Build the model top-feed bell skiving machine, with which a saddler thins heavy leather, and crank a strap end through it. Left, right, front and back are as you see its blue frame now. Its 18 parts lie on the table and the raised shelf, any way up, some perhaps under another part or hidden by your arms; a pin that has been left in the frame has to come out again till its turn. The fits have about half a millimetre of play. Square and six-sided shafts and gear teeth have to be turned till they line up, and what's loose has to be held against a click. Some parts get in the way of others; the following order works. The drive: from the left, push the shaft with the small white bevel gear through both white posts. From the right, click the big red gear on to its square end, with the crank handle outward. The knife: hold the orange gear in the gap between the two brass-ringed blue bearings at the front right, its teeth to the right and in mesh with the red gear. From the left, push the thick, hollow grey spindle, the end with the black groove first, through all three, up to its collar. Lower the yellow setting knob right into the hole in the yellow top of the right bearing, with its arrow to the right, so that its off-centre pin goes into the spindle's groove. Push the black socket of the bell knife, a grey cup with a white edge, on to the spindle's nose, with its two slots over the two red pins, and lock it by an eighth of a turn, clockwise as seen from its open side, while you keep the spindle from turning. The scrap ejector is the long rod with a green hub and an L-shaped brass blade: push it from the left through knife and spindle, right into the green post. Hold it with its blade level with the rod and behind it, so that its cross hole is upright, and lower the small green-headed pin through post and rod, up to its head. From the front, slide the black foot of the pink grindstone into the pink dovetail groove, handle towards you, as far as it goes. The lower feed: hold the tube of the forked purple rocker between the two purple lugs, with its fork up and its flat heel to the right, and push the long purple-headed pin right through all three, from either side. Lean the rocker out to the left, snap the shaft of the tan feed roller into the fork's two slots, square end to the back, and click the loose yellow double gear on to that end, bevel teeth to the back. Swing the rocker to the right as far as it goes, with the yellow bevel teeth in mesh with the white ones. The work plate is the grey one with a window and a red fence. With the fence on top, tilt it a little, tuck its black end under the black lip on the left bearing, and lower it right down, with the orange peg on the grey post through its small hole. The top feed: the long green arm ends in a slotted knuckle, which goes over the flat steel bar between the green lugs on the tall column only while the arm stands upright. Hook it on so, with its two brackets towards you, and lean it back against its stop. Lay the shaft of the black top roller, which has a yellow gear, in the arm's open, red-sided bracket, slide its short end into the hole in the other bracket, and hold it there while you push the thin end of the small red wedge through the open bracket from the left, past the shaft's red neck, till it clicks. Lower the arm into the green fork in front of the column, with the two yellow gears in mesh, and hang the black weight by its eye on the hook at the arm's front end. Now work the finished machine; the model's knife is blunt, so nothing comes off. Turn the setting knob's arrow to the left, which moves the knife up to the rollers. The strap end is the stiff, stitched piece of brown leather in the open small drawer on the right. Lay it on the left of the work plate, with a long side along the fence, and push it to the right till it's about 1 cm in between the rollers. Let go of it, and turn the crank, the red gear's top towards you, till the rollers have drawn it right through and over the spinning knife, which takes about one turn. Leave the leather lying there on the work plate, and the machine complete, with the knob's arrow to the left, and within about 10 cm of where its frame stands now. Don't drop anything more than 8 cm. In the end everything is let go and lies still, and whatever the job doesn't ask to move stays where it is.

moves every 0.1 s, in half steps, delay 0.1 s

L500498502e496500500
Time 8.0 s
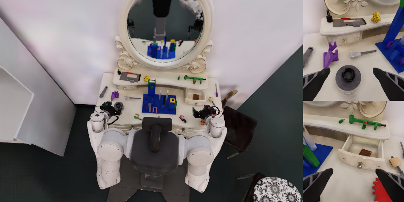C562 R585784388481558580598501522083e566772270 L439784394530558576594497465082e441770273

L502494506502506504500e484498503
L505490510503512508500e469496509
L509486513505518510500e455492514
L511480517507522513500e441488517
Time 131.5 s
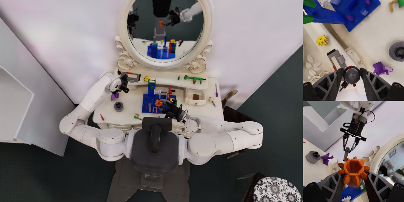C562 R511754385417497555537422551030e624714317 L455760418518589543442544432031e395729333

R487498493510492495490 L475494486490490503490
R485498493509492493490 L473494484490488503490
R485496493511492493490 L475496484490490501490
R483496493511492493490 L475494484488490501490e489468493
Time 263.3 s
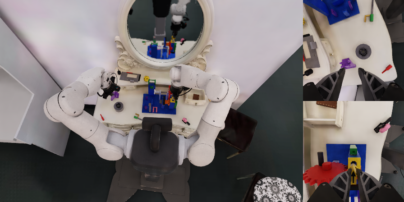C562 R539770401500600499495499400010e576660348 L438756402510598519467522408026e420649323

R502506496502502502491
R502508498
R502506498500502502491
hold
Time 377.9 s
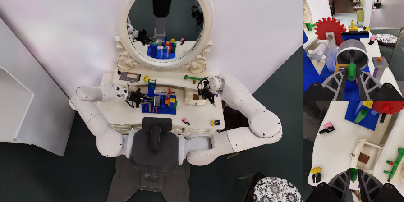C562 R588756394491598520477478595012e614667310 L500788403590543496494503400015e413701360

L512498499
L500500500
L500500500
hold
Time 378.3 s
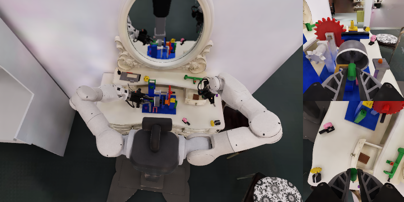C562 R588756394491598520477478595012e614667310 L501788403590543496494503400015e413701360

hold
L502500500
L504500500
L506500500
L508500499
L512500499
L514500499
L514500499
L512500499
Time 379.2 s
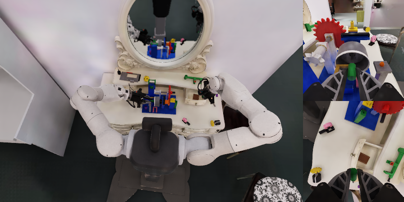C562 R588756394491598520477478595012e614667310 L503788403590543496494503400015e414701361

L512500499
L512500499
L514500499
L512500499
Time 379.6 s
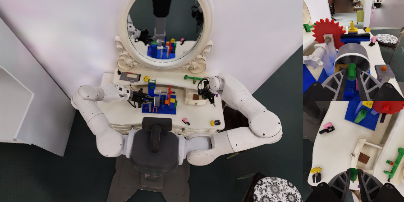C562 R588756394491598520477478595012e614667310 L504788403590543496494503400015e415701361

L512500499
L514500499
L514500499
L512500499
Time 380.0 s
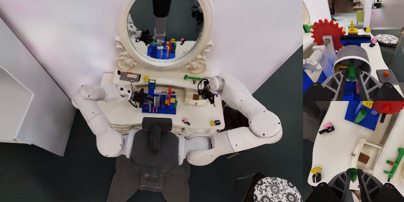C562 R588756394491598520477478595012e614667310 L506788403590543496494503400015e416701362

L512500499
L500500500
hold
L500498500
hold
L502500500
L504500500
L506498500500500498490
L508498499500502496490
L512498499
L500500500500500500490
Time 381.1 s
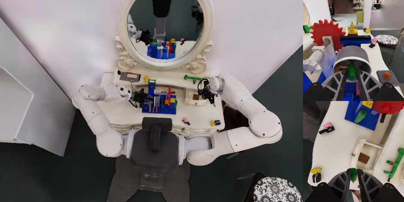C562 R588756394491598520477478595012e614667310 L507788403591541495494503400015e416702362

hold
hold
hold
hold
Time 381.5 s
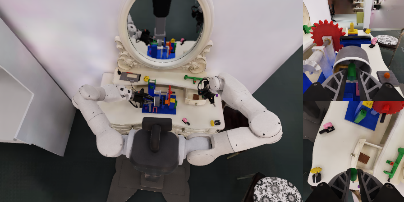C562 R588756394491598520477478595012e614667310 L507788403591542496494503400015e416702362

L496500500
L492500501
L494500500
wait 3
L498500500496500496490
L498498502491498493490
